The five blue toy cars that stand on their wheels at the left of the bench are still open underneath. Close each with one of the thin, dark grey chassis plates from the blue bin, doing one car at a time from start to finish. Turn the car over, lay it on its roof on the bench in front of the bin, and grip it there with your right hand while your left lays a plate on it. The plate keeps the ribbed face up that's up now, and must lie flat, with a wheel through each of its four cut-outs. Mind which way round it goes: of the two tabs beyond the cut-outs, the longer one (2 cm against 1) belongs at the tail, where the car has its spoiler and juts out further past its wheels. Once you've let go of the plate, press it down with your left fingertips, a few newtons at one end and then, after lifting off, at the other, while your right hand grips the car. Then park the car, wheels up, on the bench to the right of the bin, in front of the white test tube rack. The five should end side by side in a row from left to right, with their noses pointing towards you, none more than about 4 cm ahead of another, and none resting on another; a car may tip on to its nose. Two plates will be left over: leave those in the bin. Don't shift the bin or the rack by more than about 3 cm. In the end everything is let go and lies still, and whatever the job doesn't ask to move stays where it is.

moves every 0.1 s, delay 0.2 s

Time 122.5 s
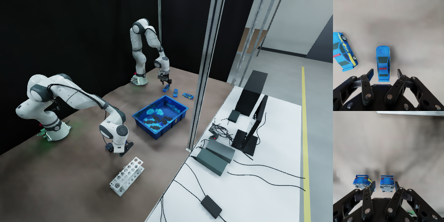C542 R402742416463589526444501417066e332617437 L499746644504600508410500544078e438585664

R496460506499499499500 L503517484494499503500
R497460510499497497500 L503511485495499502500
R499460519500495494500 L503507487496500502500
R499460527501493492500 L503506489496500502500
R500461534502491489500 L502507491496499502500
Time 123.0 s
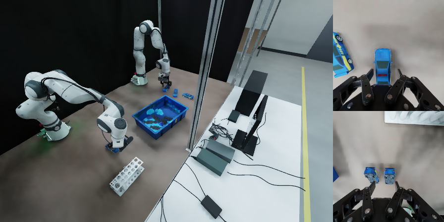C542 R405729418466590526446504416066e328611439 L499751642502600503410500543078e450588671

R502462538502490486500 L502507491496499502500
R503462541503489484500 L501507491496499502460
R502462542503488483500 L500506493497499502460
R502461542503488482500 L500505495498500502460
R502461542503488482500 L500503498499500501460
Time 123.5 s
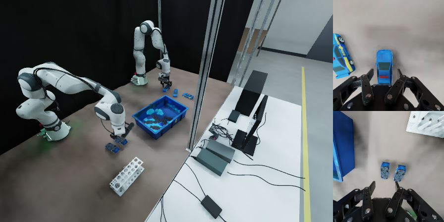C542 R410716429476594525456513411066e320603443 L500752641501600502409500542078e451589671

R503461542503488482500 L500500499499500500460
R503462541502488482500 L500499500500500500460
R503465538502489483500 L500497500500500500460
R502467536502489484500 L500494500
R500472530502491487500 L499490499
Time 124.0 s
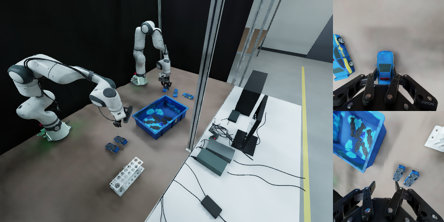C542 R416700447496596528477526406066e308594449 L500753640500600500409500542050e453589672

R499477525501492489500 L499485501e475491493
R499481520501494491500 L499480504500500500490
R499484518501494491500 L498477511502499500490
R499485516501495492500 L496475517503497500490
R498485516501495492500 L493474521506496499490
